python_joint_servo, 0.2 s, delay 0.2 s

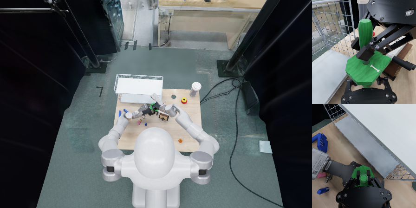R joints 35 23 -57 -85 40 43 2, 499 38 145, 47 53 -71, 76 -66 1, 17. L joints -33 19 64 -35 -38 -26 -37, 495 36 47, 44 -83 -34, -88 -47 0, 46. Camera -17 -4 1415, 38 2 -92, 3 -100 -1
right.servo_j([0.616, 0.398, -1.002, -1.487, 0.693, 0.756, 0.029])
right.gripper.move(0.017)
left.servo_j([-0.577, 0.332, 1.110, -0.616, -0.669, -0.454, -0.654])
left.gripper.move(0.046)

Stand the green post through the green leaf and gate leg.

right.servo_j([0.612, 0.394, -1.013, -1.462, 0.683, 0.732, 0.037])
right.gripper.move(0.000)
